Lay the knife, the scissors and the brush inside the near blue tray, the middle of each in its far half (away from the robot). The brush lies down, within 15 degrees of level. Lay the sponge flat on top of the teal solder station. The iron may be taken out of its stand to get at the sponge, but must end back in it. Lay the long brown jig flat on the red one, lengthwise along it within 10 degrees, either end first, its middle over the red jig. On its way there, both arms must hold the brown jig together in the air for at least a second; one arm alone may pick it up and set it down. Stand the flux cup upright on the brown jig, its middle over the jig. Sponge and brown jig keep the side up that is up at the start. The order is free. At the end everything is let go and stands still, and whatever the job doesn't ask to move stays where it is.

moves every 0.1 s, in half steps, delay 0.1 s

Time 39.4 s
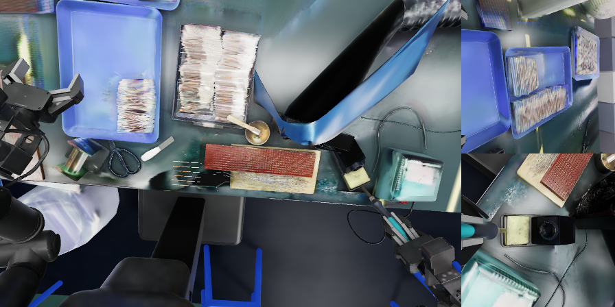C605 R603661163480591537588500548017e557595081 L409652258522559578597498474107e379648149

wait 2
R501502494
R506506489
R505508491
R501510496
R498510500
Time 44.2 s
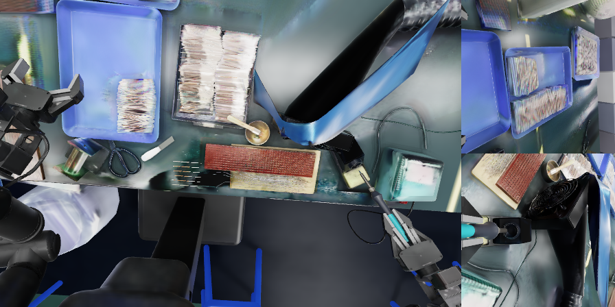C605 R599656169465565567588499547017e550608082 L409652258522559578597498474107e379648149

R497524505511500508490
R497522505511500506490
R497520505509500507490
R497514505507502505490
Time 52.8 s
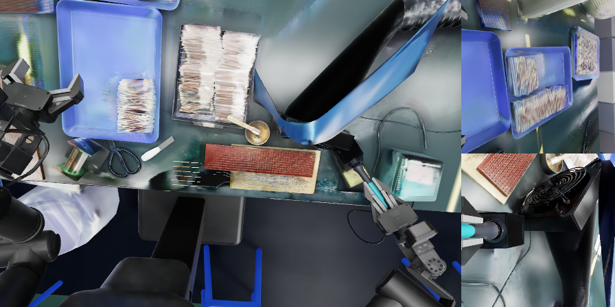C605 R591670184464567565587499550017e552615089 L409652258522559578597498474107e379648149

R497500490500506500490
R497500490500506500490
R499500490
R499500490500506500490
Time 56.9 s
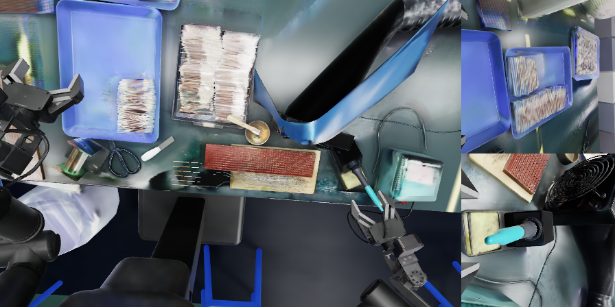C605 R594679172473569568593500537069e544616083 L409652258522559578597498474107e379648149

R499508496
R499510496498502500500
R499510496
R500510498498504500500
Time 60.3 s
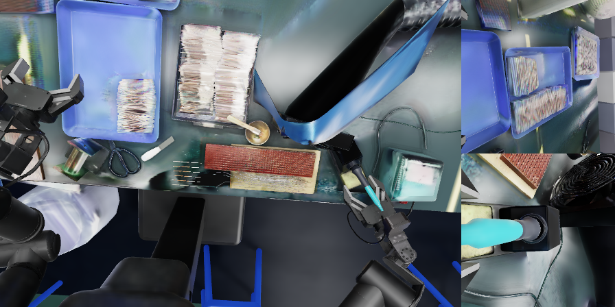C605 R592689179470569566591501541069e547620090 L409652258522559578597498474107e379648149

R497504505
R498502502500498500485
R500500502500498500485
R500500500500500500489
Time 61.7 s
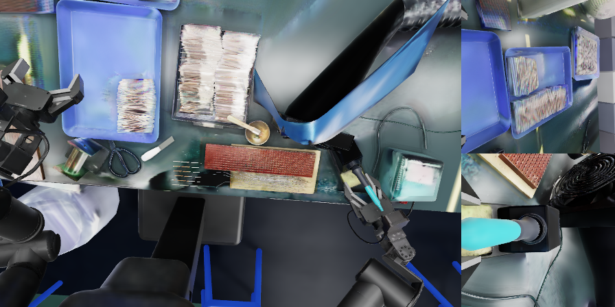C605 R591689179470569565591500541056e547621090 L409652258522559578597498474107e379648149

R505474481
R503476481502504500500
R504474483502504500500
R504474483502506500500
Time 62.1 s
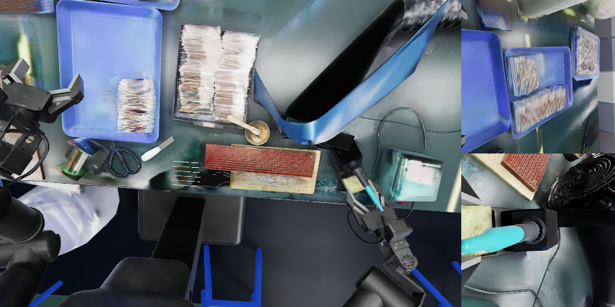C605 R592685176472569567592500539056e545619087 L409652258522559578597498474107e379648149

R505474481
R504480485502504500500
R506482485502506502500
R508480483502508502500
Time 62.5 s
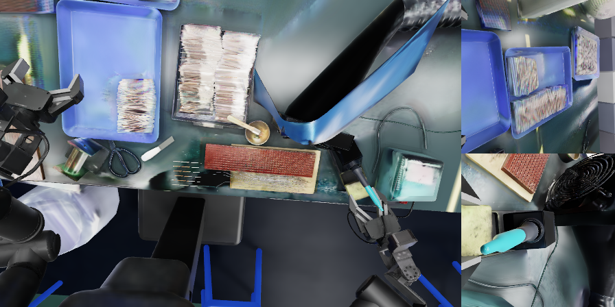C605 R592681172474568569593500536056e542617084 L409652258522559578597498474107e379648149

R509478478502508502500
R509478478504508501500
R509480478504508499500
R509480478504508499500
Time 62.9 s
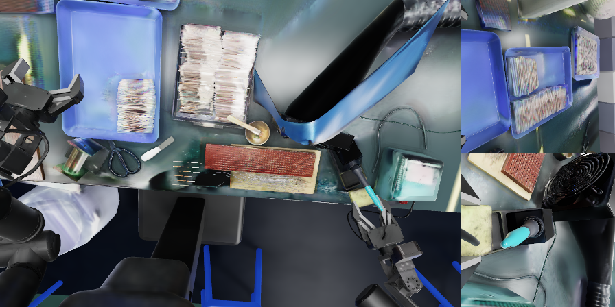C605 R594677168477566571595500530056e540616081 L409652258522559578597498474107e379648149

R509478480504508501500
R508482485502506502500
R515486490502506500500e505484491
R521486495504506499500e511484494
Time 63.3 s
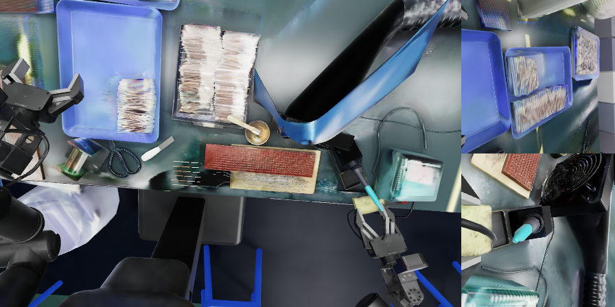C605 R596674165481565574597500525056e537615079 L409652258522559578597498474107e379648149

R525486494504504499500
R528484496504506499500
R530484498504506501500
R530484498506506501500
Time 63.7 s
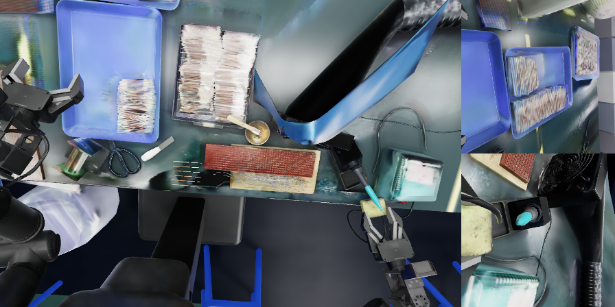C605 R600671163484563576598500521056e539613078 L409652258522559578597498474107e379648149

R530484498506506499500
R524486499504504499500
R525486504504504499500
R528488510504504501500
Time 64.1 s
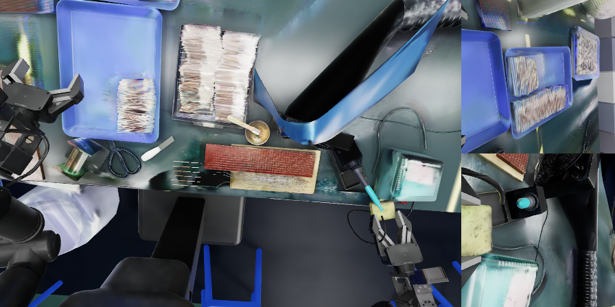C605 R606669163486561578598500517056e540614079 L409652258522559578597498474107e379648149

R530490514504504501500
R530490514506504499500
R528490514506504499500
R528490514504504499500e520498511
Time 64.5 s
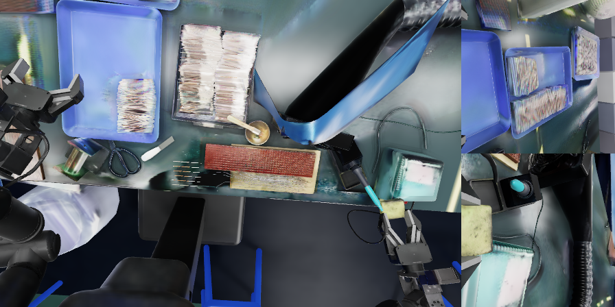C605 R611668164488559580599500514056e543614082 L409652258522559578597498474107e379648149

R530488514504504499500
R523494509504504501500
R520496515
R520496523
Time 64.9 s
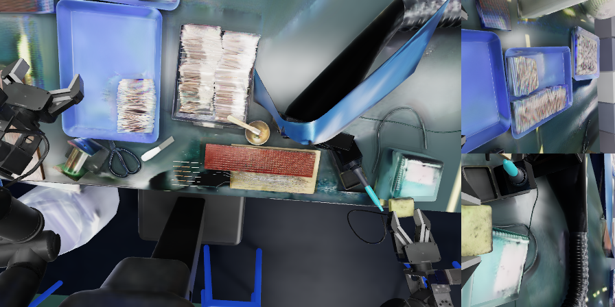C605 R616667166491557582599500511056e546615084 L409652258522559578597498474107e379648149

R520498527504500499500
R520500525
R522500525502502500500
R522498525502502500500
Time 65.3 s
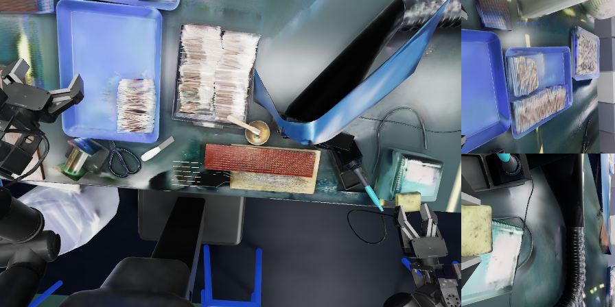C605 R620667170491556583599500511056e550616088 L409652258522559578597498474107e379648149

R520500525504502499500
R517500522
R515502522
R515502522502502500500
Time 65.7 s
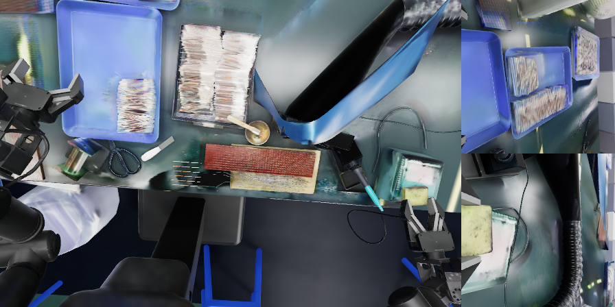C605 R624667174492555583600500509056e553617092 L409652258522559578597498474107e379648149

R513504520
R511504519
R510502517
R509500517
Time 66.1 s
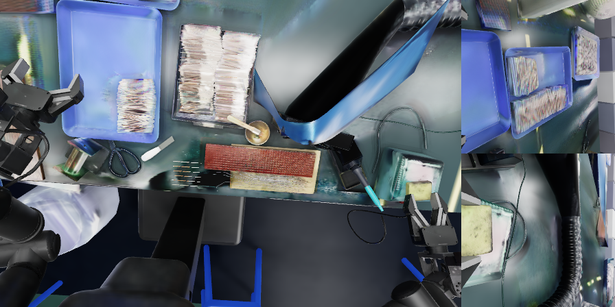C605 R626668178493554584600500508056e555617095 L409652258522559578597498474107e379648149

R508502515
R508502515502500500500
R508500513
R508500511
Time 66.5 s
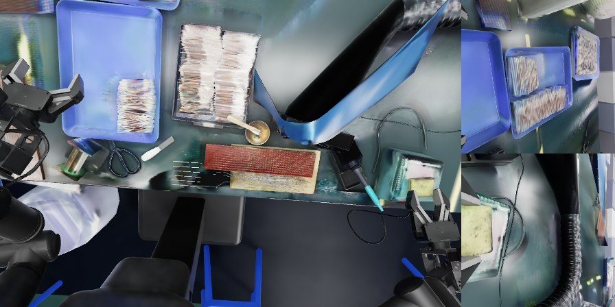C605 R628669180493554584600500508056e556618097 L409652258522559578597498474107e379648149

R506500511
R503500510
R503500508
R501502506
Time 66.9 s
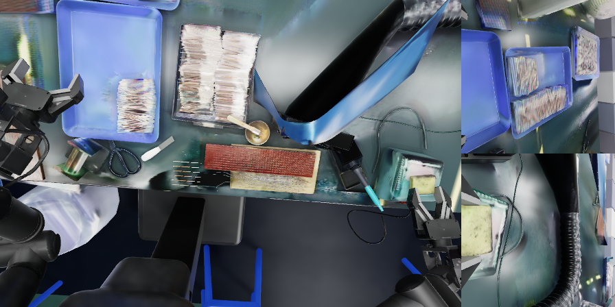C605 R629669181493554584600500508056e557618098 L409652258522559578597498474107e379648149

R501504508
R501504508502502500500
R501504508
R499504506
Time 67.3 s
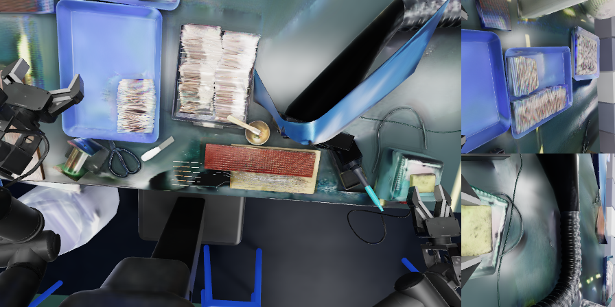C605 R629670182494553584600500507056e557619099 L409652258522559578597498474107e379648149

R499504508
R501504508
R501504508
R501504508
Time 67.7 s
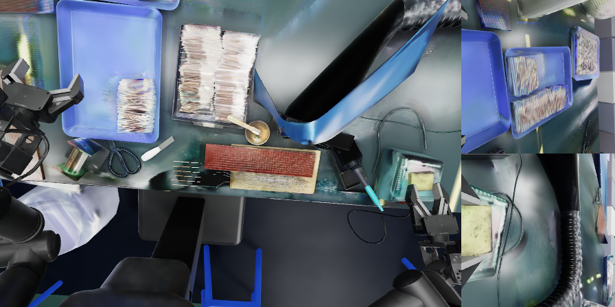C605 R629671183494553584600500507056e557619100 L409652258522559578597498474107e379648149

R501502506
hold
hold
hold
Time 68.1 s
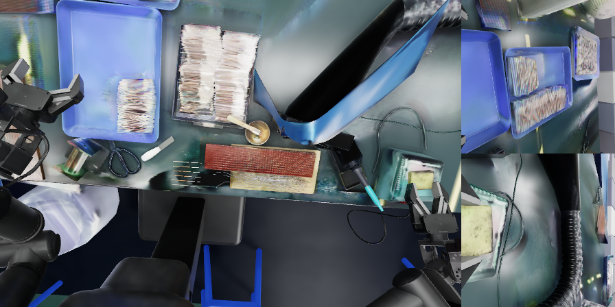C605 R629672184494553585600500507056e557619101 L409652258522559578597498474107e379648149

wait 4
R500500500500500500526
R500500500500500500526
R500500500500500500519
R500500500500500500506
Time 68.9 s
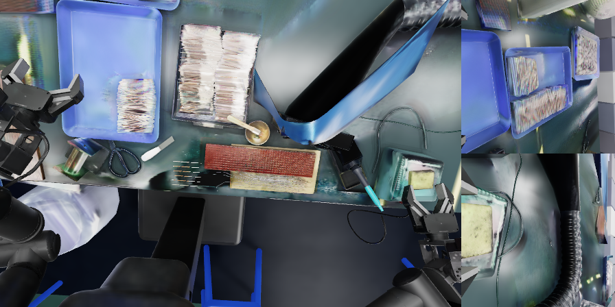C605 R629672184494553585600500507078e558619101 L409652258522559578597498474107e379648149

hold
hold
hold
R501488496500500500522
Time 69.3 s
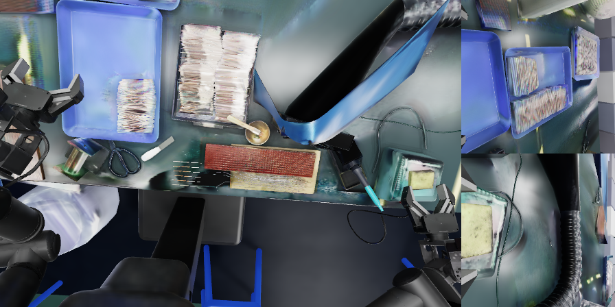C605 R629672184494553585600500507081e558619100 L409652258522559578597498474107e379648149

R501478490500500500522
R502470486500500500517
R500472484500500500505
R500472486
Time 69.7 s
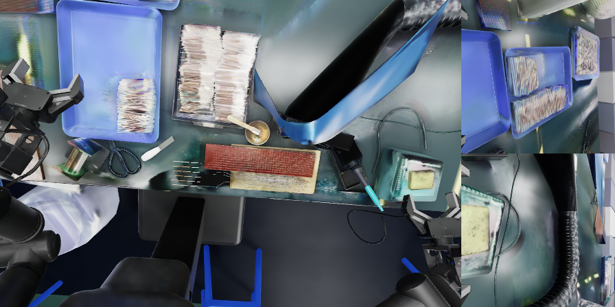C605 R629668182494553585600500507103e557618098 L409652258522559578597498474107e379648149

R500474486
R502472486
R502472484
R500482488
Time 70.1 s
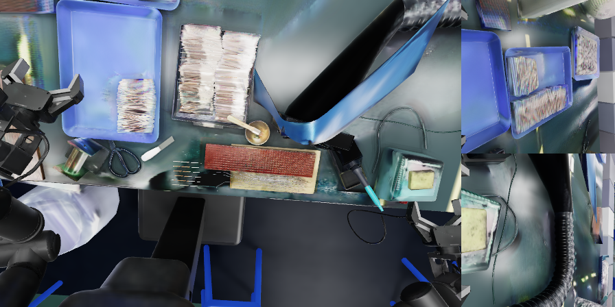C605 R629662180494553585600500507104e557616096 L409652258522559578597498474107e379648149

R499494494
hold
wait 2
R498492498500498498500e502494498
R492474501497490492500e506480489
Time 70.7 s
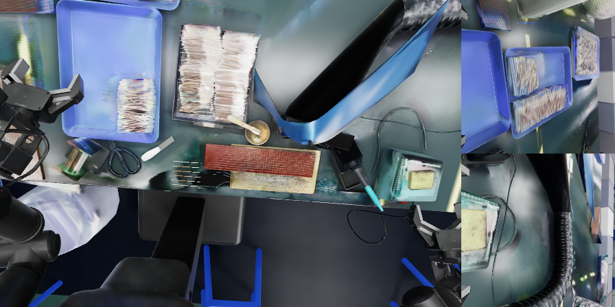C605 R629661179494553585600500507104e557614094 L409652258522559578597498474107e379648149

R483448509491480483500e515460480
R466428519486470476500e520440473
R443420528482460474500e526422470
R414426537478452473500e529410474
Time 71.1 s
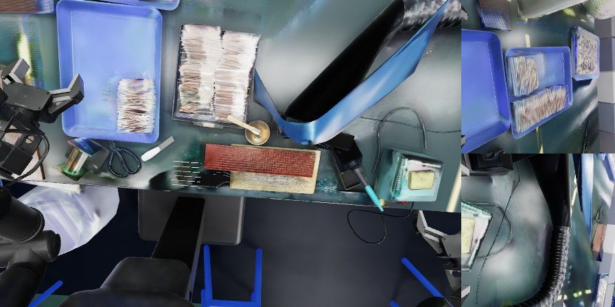C605 R624650182488560579597489523104e560606090 L409652258522559578597498474107e379648149

R385440541476444473500e530402482
R356460539475436479500e531398493
R334482528472434486500e531400506
R322502514470434490500e529406516
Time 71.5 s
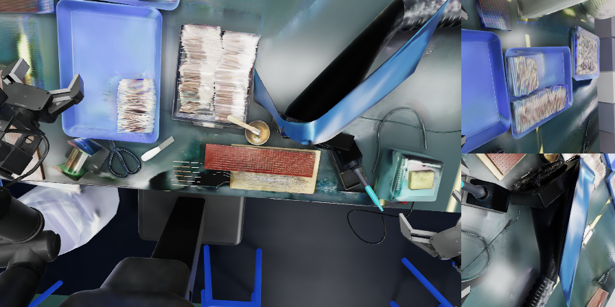C605 R599639190470574560577481562104e566587088 L409652258522559578597498474107e379648149

R320514496473438496500e525416523
R331520478476444501500e522428527
R356520468478452503500e518444528
R390516469482464505500e516462524
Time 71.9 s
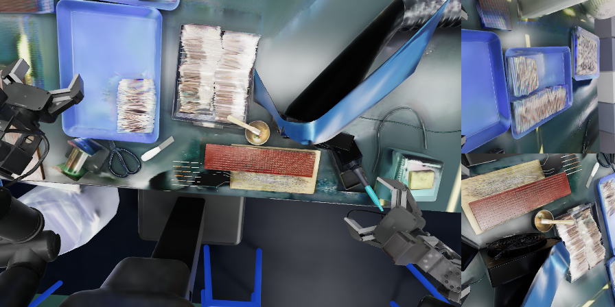C605 R565641188453583529544493589104e570572091 L409652258522559578597498474107e379648149

R432510477490478503500e508478515
R472504490496492501500e503490506
R494500499
hold
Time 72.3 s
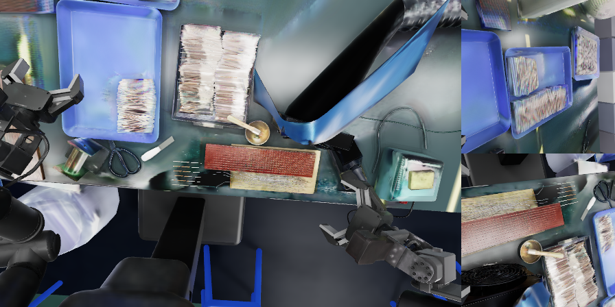C605 R553642185449584518532500595104e572567094 L409652258522559578597498474107e379648149

hold
hold
L506510473488496502460
L514520443476492503460
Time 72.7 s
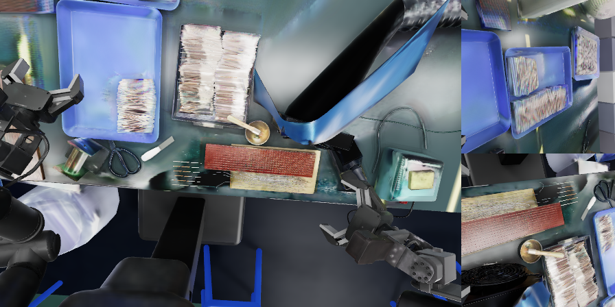C605 R553642185449584518532500595104e572567094 L408653257521561576597498475103e379647149

L519508451482492501460
L504518441477488505460e460488516
L505524424468488505461e469490512
L506522430470488504472e467490507
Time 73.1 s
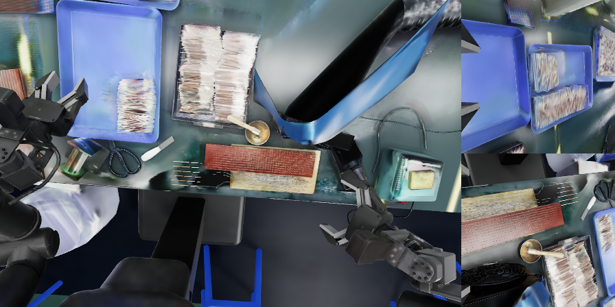C605 R553642185449584518532500595104e572567094 L412656248517570570598497479047e377647151

L507524424466488505488
L512530417464490505500
L515528433470492504500e372444506
L513530434475496508500e358416525
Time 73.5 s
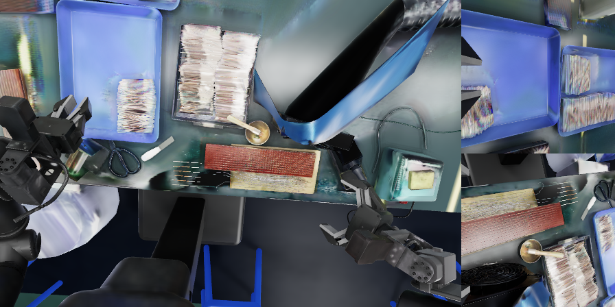C605 R553642185449584518532500595104e572567094 L414659235510582556599495489028e366642153

L518526431475494506500
L514522441479496507500
L512524442479494505500e439424551
L513524435476490503500
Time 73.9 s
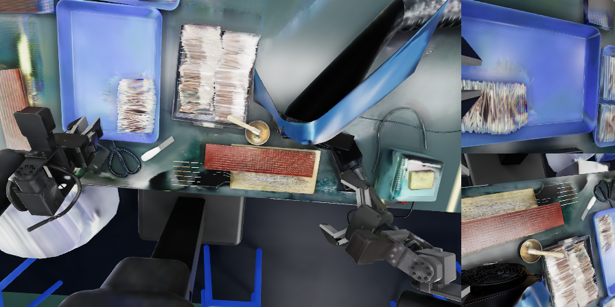C605 R553642185449584518532500595104e572567094 L417664223505591541600496496028e345627159

L508522446480494505500
L508524446482490503500
L508530440480484501500
L506526447482488501500
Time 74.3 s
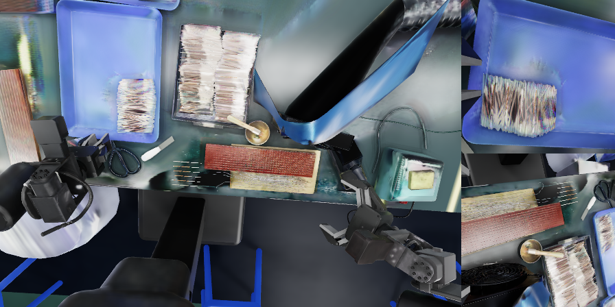C605 R553642185449584518532500595104e572567094 L419669212501596527600497506028e339616167

L503528451484486500500
L502536445482480499500
L501530453484484500500
L500530458486484500500e502502498
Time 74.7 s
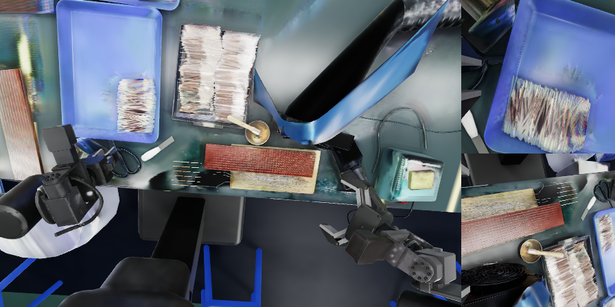C605 R553642185449584518532500595104e572567094 L420676201499599515598498519028e339615169

L500530460488482498500
L502530457490484497500
L502520471492490499500
L503516475494492499500
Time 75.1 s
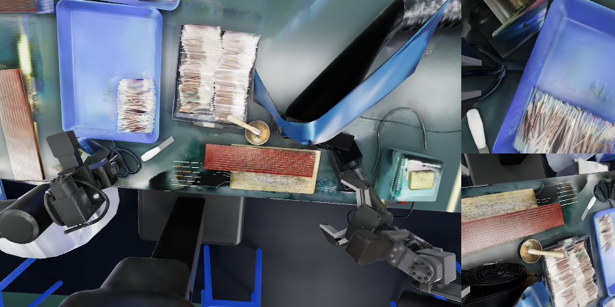C605 R553642185449584518532500595104e572567094 L420681194499600507595499530028e339616167

L501516480494490499500e499496504
L501518476494490499500e499492508
L498512486496492499500
L498510488496494499500
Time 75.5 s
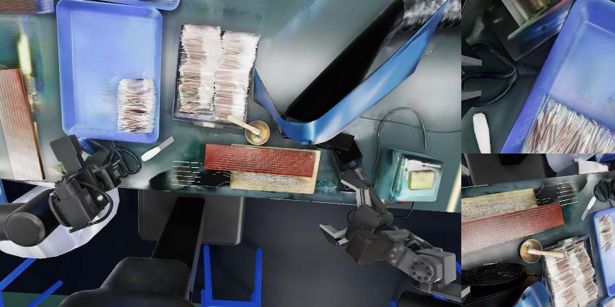C605 R553642185449584518532500595104e572567094 L420684190499600503593500537028e339617167

L498510488498494500500
L498512484496494501500
L500512484496494499500e499496506
L501508490e499492510
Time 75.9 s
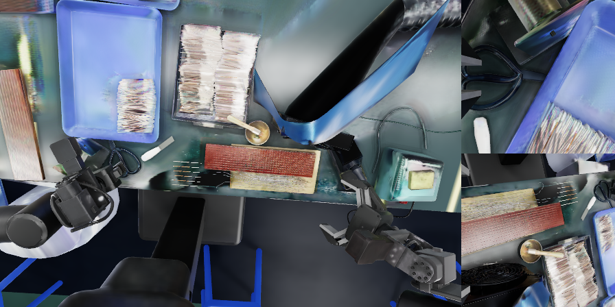C605 R553642185449584518532500595104e572567094 L420686188500600501591500541028e339617167

L497502496
hold
hold
hold
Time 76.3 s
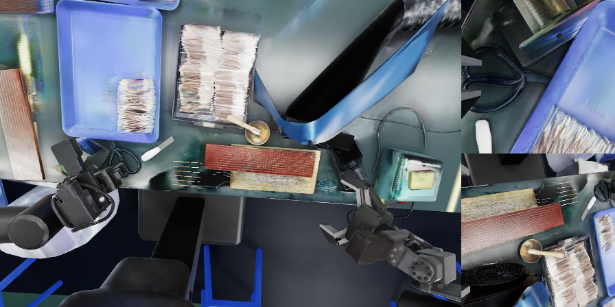C605 R553642185449584518532500595104e572567094 L420687187500600500591500542028e339616168

L501518506
L501532508
L501536506
L503528504
L502520502
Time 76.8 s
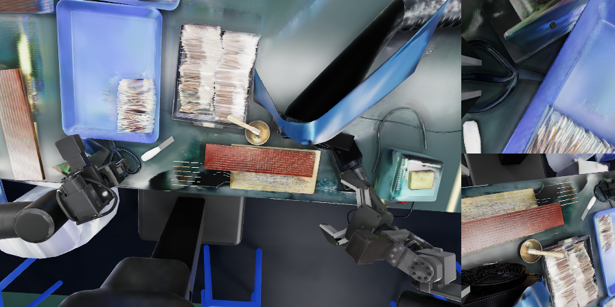C605 R553642185449584518532500595104e572567094 L420692189500600501591499542028e340617168

L502518498e504498514
L499518496e504496516
L498516500
L500514502
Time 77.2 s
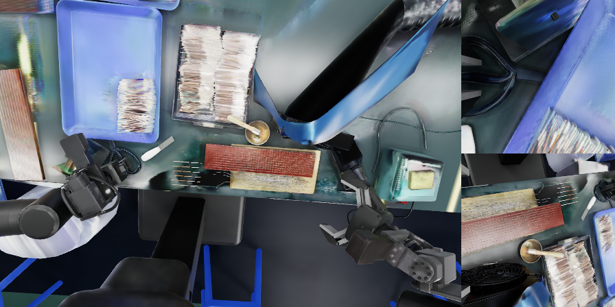C605 R553642185449584518532500595104e572567094 L420695189500600500591500542028e341617170

L502516502
L502514500
L502508498498500500472
L502502498498500500472
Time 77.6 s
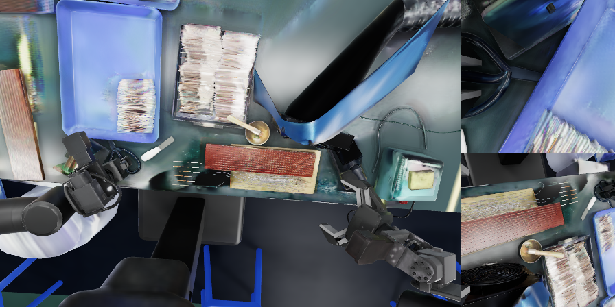C605 R553642185449584518532500595104e572567094 L420698189500600501591500542022e341618170

L502500498498500500483
L500500500500500500489
L500502500500502500489
L500500500500500500489
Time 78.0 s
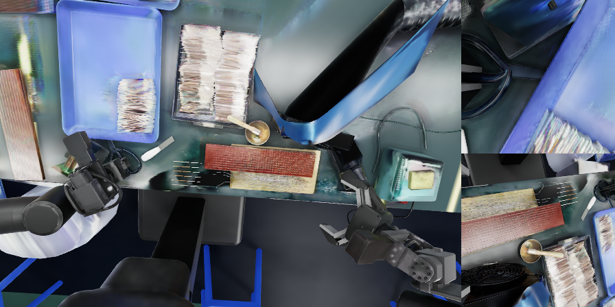C605 R553642185449584518532500595104e572567094 L420698189500600500591500542012e342618170

hold
hold
hold
hold
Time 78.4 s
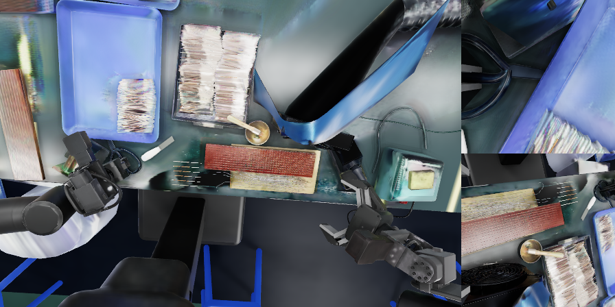C605 R553642185449584518532500595104e572567094 L420698189500600500591500542012e342618170

L505484481
L511468462
L526434470
L535408489498504500490
L537422533502508498490
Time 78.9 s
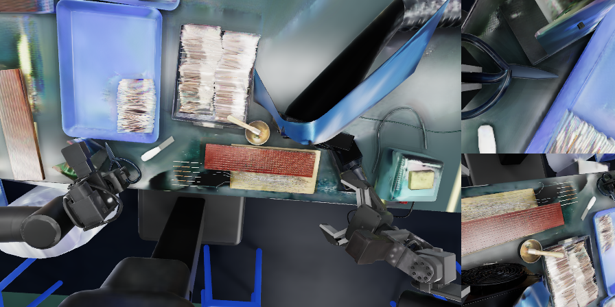C605 R553642185449584518532500595104e572567094 L423689183498600498591502542012e342618171

L529450560503512495490
L519464574506512499490
L514476581504512499490
L508486584504514499490
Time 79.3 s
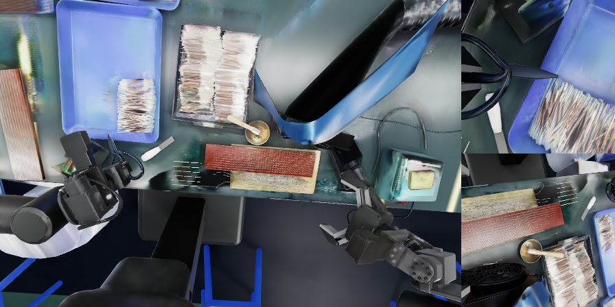C605 R553642185449584518532500595104e572567094 L428679193500600498594501534012e345615180

L504490586504512499490e511460547
L504492556504506499490e508464539
L496494559504506501490
L493500564500508502490
